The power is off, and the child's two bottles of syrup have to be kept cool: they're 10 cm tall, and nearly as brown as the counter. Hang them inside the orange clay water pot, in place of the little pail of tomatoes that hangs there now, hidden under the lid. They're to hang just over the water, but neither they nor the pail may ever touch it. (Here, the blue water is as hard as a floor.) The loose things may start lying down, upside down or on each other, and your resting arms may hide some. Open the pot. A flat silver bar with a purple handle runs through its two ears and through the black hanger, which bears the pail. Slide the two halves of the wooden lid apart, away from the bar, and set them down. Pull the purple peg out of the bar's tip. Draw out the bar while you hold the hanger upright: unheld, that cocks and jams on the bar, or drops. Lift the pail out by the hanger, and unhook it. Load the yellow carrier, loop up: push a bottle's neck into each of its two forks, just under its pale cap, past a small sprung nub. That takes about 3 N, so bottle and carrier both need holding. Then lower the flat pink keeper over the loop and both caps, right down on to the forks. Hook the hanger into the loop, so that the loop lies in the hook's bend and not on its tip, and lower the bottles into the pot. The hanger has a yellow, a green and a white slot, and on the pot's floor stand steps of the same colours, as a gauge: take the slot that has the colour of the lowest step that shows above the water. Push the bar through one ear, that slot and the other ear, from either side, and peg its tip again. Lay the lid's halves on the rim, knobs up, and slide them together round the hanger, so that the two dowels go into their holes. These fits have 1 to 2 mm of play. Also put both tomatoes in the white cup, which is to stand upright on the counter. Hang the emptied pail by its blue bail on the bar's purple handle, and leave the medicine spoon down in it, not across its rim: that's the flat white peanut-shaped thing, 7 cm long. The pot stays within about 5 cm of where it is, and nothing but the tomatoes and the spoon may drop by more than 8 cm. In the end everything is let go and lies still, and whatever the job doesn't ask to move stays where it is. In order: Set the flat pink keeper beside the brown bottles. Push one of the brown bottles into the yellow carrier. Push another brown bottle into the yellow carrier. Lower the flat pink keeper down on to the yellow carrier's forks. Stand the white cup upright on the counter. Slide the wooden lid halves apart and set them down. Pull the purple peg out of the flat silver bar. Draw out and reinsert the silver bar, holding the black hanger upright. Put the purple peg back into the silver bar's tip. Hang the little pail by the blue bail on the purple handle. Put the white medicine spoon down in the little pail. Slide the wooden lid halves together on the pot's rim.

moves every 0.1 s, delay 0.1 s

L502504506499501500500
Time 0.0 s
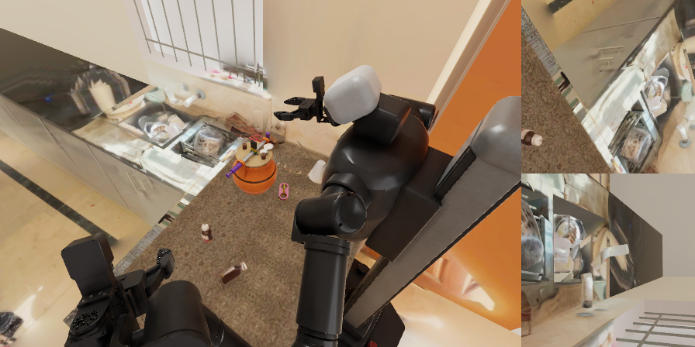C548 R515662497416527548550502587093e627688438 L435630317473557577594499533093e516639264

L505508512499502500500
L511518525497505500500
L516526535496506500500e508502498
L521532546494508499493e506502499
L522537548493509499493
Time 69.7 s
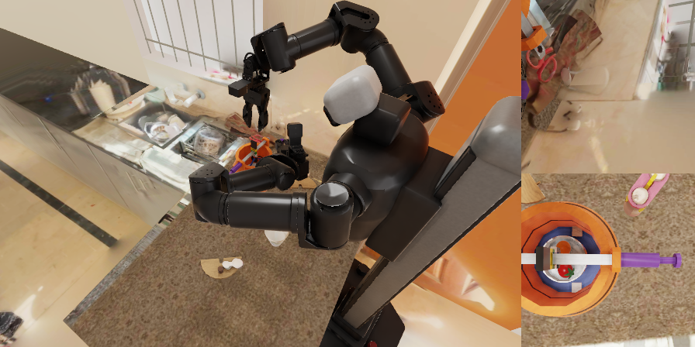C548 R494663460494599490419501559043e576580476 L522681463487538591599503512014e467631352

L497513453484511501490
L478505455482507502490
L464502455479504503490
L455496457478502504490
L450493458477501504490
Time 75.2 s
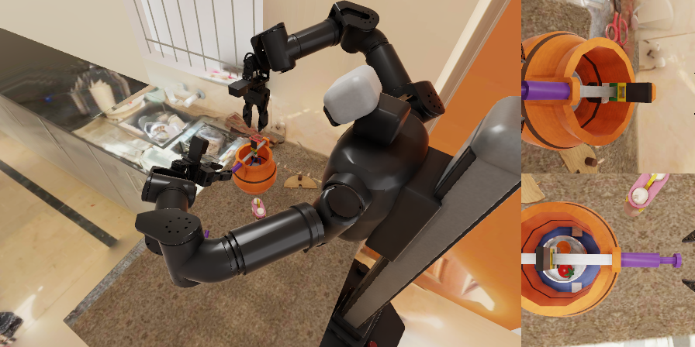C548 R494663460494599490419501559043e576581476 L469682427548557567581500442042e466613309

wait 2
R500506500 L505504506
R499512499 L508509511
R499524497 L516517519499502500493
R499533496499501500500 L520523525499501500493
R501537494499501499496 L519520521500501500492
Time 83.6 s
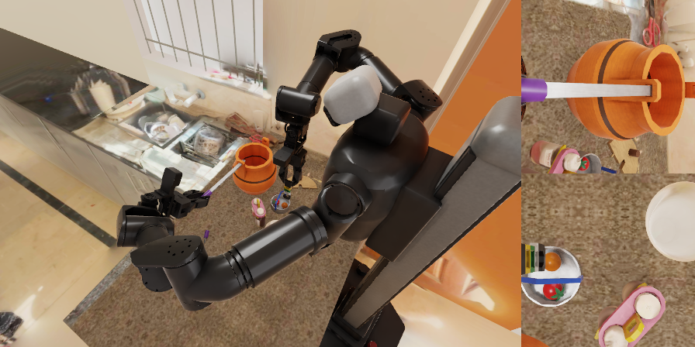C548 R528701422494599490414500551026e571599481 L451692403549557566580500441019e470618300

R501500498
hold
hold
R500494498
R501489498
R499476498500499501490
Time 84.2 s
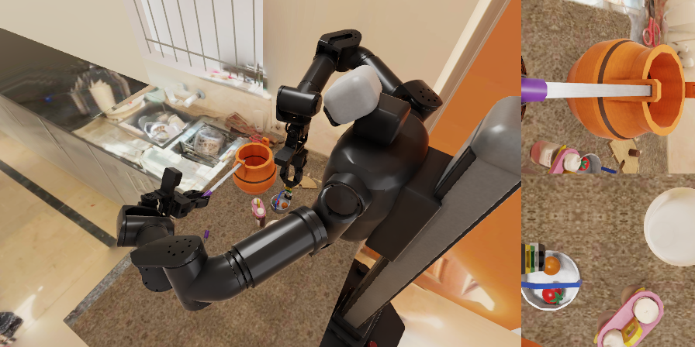C548 R529700421494599490414501551026e571598481 L451692403549557566580500441019e470618300

R499465496
R481469484499490501490
R465478473499482501490
R458484467499478502490
R459486468498476501490
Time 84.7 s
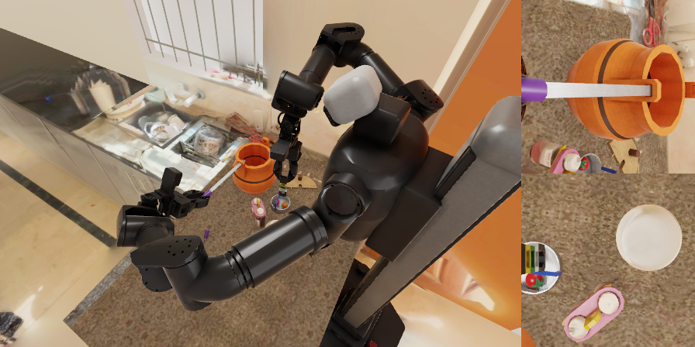C548 R520687414496599488406501535026e567591476 L451692403549557566580500441019e470618300

R466489484500473501490
R474494499502470501490
R483498510503474500490
R487500514503478499490e500504503
R491500511502485499490e500509505
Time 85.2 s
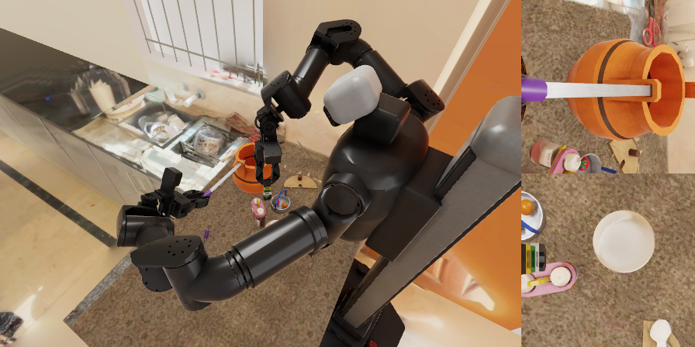C548 R506682408502599487401499485026e562587469 L451692403549557566580500441019e470618300

R495501506500492500490
R498501502500496500490
R499502502
hold
hold
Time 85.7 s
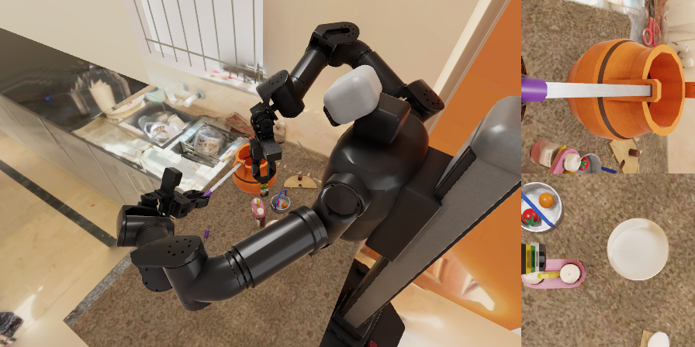C548 R504682411503599488404500473026e562589470 L451692403549557566580500441019e470618300

hold
R500508500
R500514500
R501522501
R501527502
R501525501e495522504
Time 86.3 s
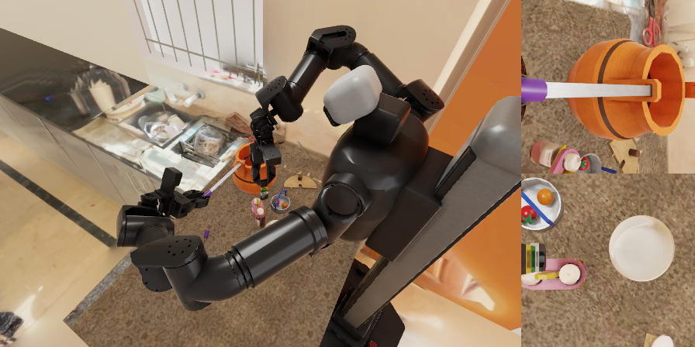C548 R504688411503599489404500473026e561592470 L451692403549557566580500441019e470618300

R500520500e495522504
R496510496
R491503497
R487499495
R485499495
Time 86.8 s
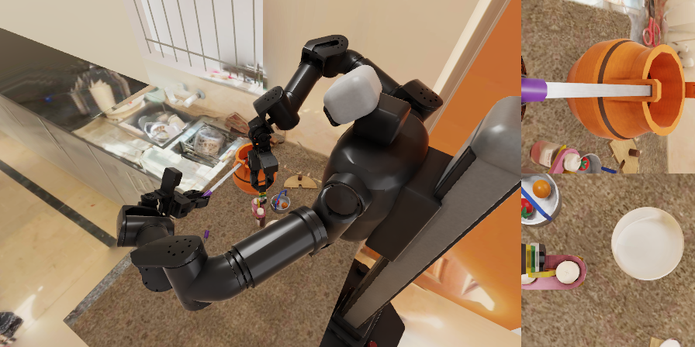C548 R502695411504599489404500473026e559598471 L451692403549557566580500441019e470618300

R490492496e496508498
R496487498e501506503
R499483498
R500481499
R499480500
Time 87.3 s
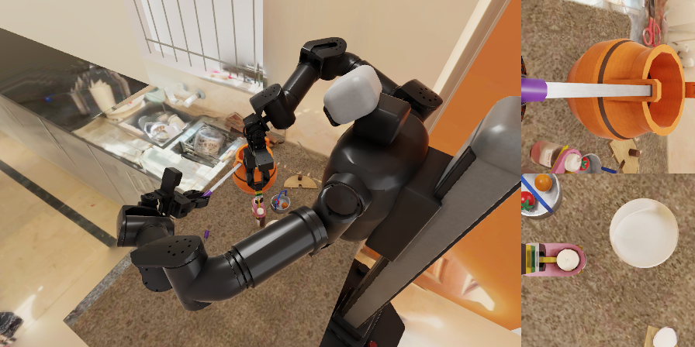C548 R499690410504599489404501473026e557600470 L451692403549557566580500441019e470618300

R498480500
R498487500
R498494500e501503502
R499497500e500505502
R499498499
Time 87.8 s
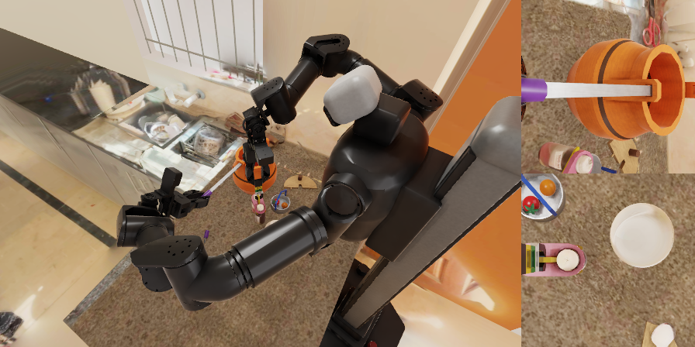C548 R499685410504599489404501473026e558598470 L451692403549557566580500441019e470618300

R499498499
R499498500
R499498500
hold
hold
hold
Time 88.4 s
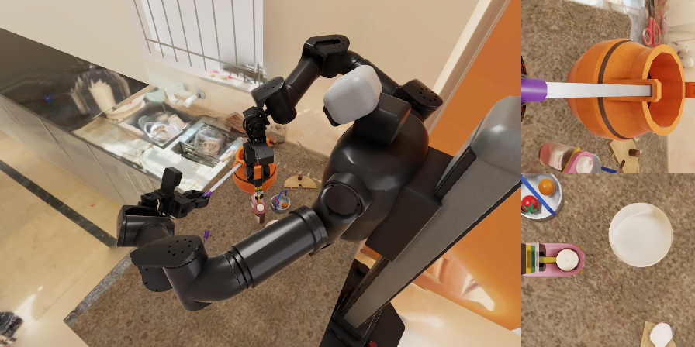C548 R499684410504599488404500473026e559598471 L451692403549557566580500441019e470618300

hold
R501494503500502500490
R503488506500504500490
R504473510500509500490
R505462511500514500490
R505451513500517501490
R506446514500518501490
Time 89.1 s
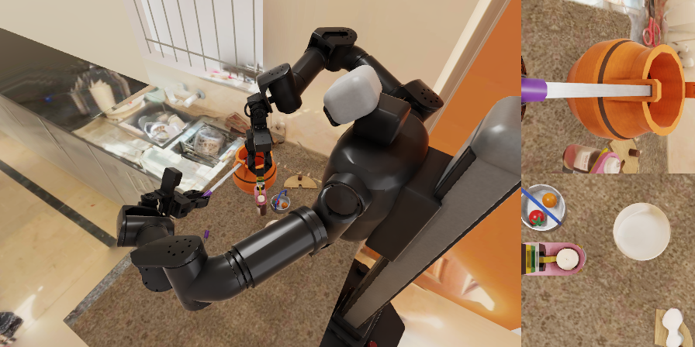C548 R501673414502599488400501490026e563592472 L451692403549557566580500441019e470618300

R505443517500518501490e516479503
R505444518500519501490e515480501
R503448520500519501490
R501450523500518501490
R497460530500517501490
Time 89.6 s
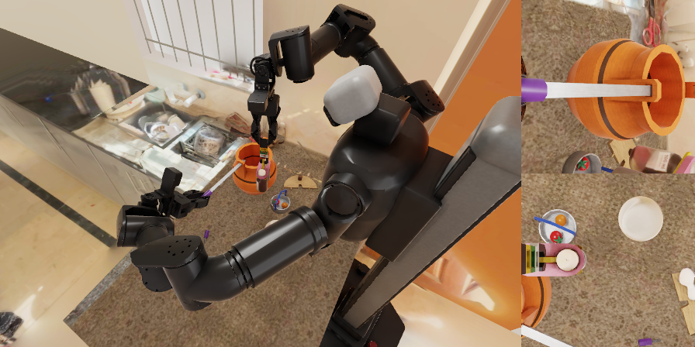C548 R504646424498599488403501525026e571581473 L451692403549557566580500441019e470618300

R495468534500516501490
R492480541500515500490
R489488546500514500490
R488496547500514500490
R487500546500513500490
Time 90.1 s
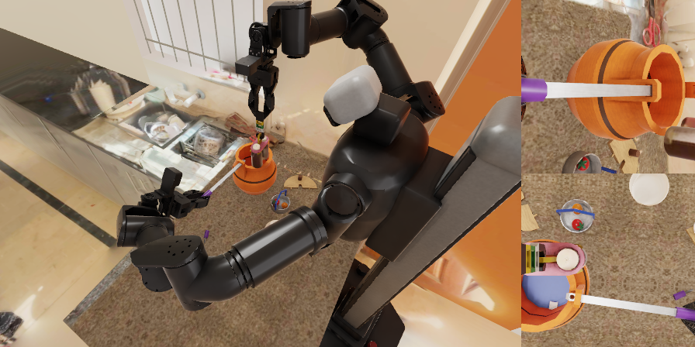C548 R500634443494599489413500549026e577576474 L451692403549557566580500441019e470618300

R489503538500510500490
R492505532500508499490
R495510522500504499490
R496514515
R498510507
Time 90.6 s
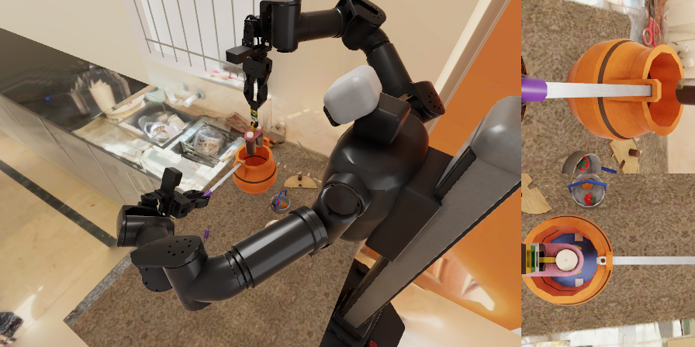C548 R495636459493599491420500560026e577577475 L451692403549557566580500441019e470618300

R500504503
R500500502
Re501496498
hold
hold
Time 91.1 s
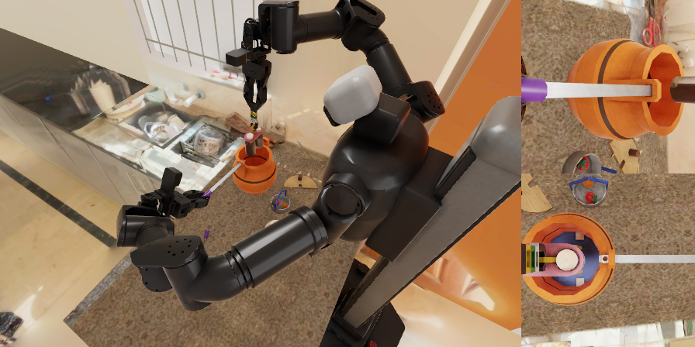C548 R495638460493599490420500560026e577578476 L451692403549557566580500441019e470618300

hold
hold
hold
hold
hold
hold
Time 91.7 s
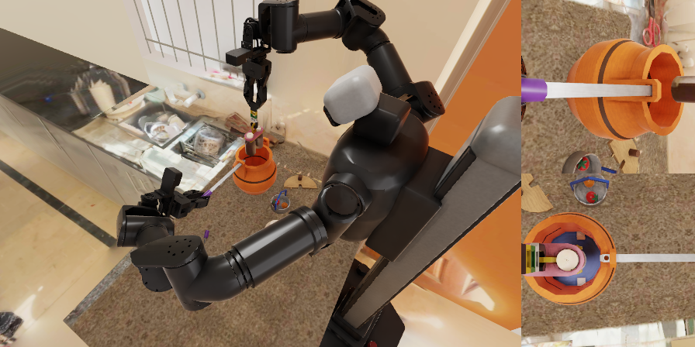C548 R495638460493599490420500561026e577578476 L451692403549557566580500441019e470618300

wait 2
R499507499
R499513499
R501526498
R501535497
R502540497
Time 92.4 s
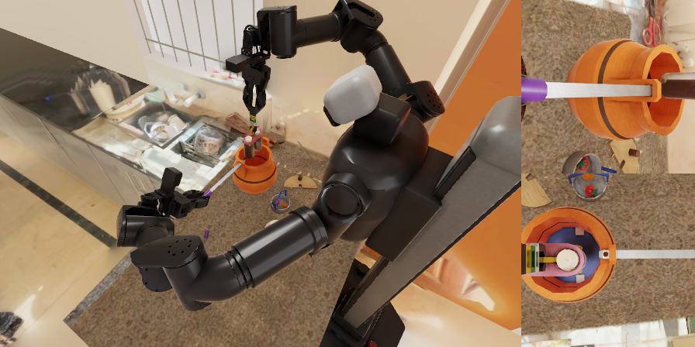C548 R494645460492599491421499561026e576581477 L451692403549557566580500441019e470618300

R501540497
R501539497
R502538497
R502535497 L504500505
R501534497 L507500510
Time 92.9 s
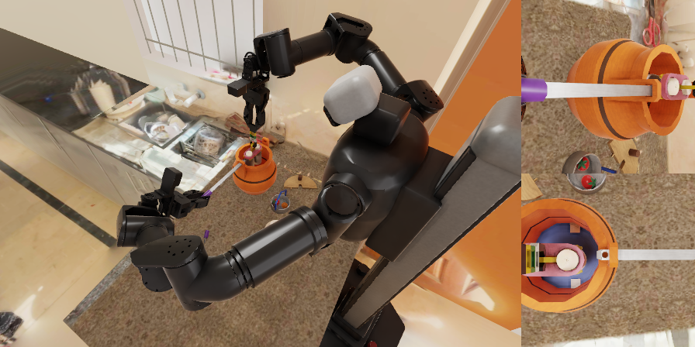C548 R494664459492599491420499561026e574591481 L451692403549557566581500441019e470618300

R501529497 L513500517
R502524497 L517499522
R502517498 L515498520
R502514499 L512498516
R501511500 L506498509
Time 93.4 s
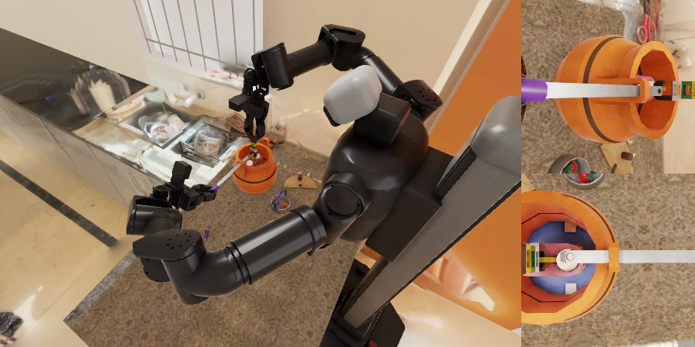C548 R493676459493599491420500561026e573598482 L457692411548557566581500441019e469618302

R501511500 L503498504
R501507500 L501498502
R501503500 L501498502
L500498502
hold
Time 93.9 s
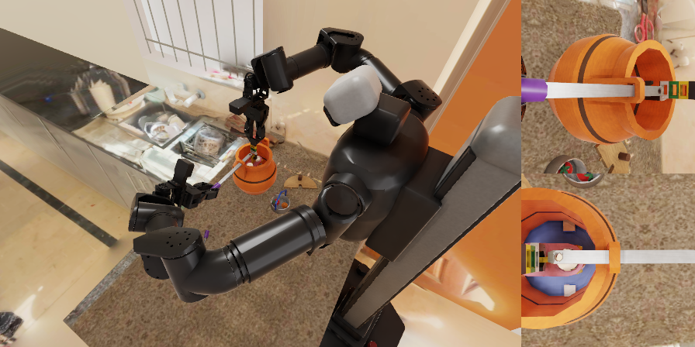C548 R494679459493599491420500561026e572600483 L458692412549557566581500441019e468617303

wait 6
R501500499 L501499501
L502499503499499501490
L504499506
L505500506
L506501507
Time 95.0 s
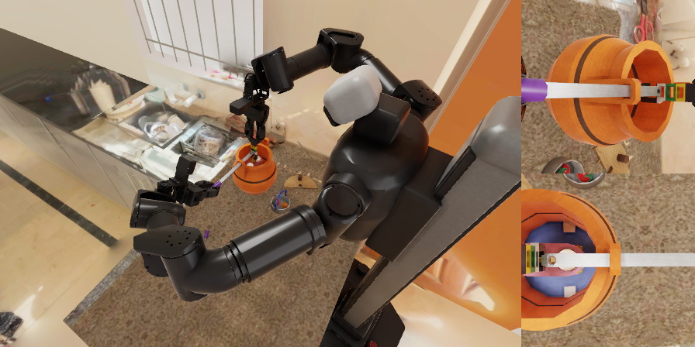C548 R494679458493599490420500560026e573600483 L459692414548558566581500441019e468617304

L507501509
L508501510
L509501511
L512501515
L514501518
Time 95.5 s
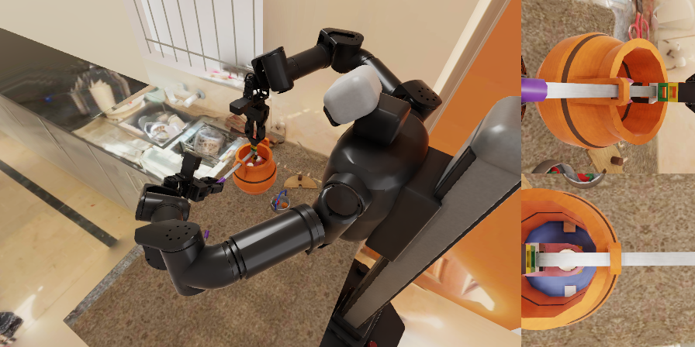C548 R494679459493599491420500561026e573600483 L463692419548558566581500441019e467616306

L517501521
L518501522
L515501518
L511502513
Re500495498 L506502506
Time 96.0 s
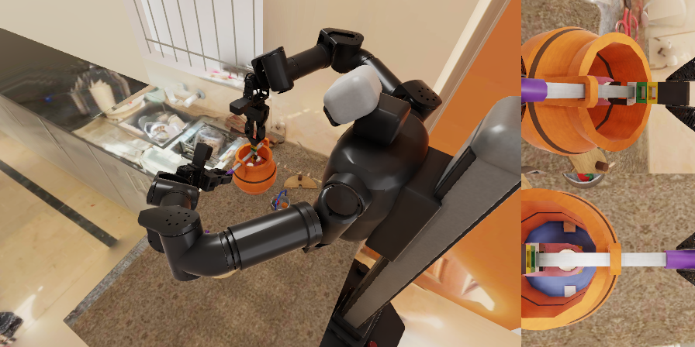C548 R494679459493599491420500561026e573600483 L470691429548558566581500441019e465615312

Re500495498 L503502501
hold
L500502499
L499502499
L500502499
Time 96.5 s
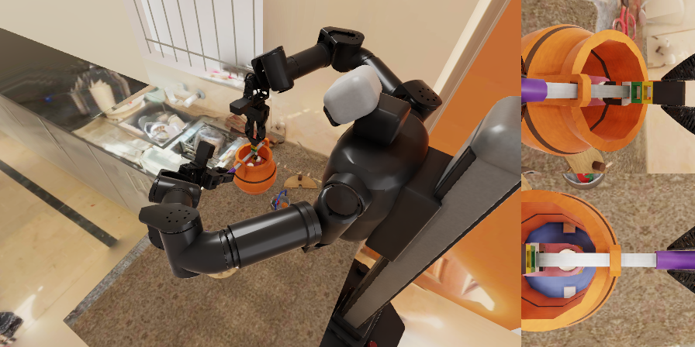C548 R494679458493599490420500560026e573599483 L471691430548558566581500441019e465615313

hold
hold
hold
hold
L502501503
L504501506
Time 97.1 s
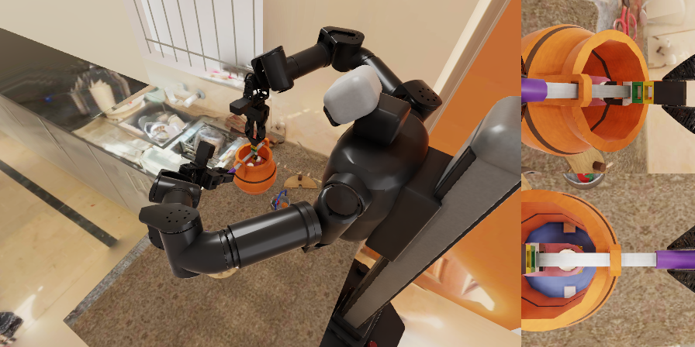C548 R494679458493599490420500561026e573599483 L471692430548558566581500441019e465615314

L507500509
L508500510
L509500511
L509500512
L509500511
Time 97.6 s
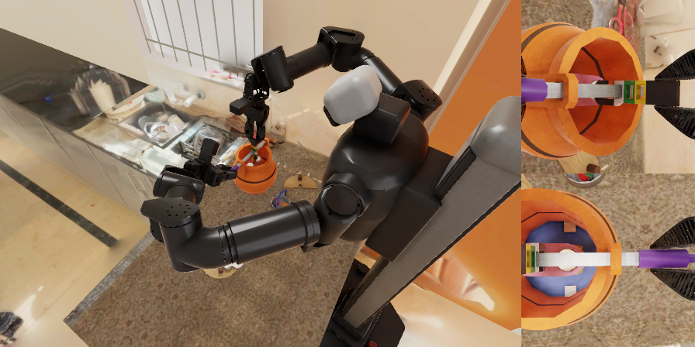C548 R494679459493599491420500561026e573599483 L474692435548558566581500441019e464615316

L509500511
L505500507
L502500503
hold
hold
